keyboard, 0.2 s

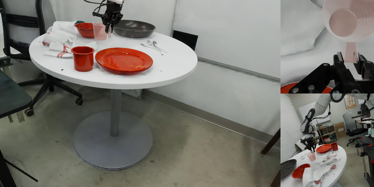R -134 264 1013, -19 97 16, 65 0 76, 23. Camera 361, 5 53 85, 99 -10 0

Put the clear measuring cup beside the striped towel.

> f6 x23
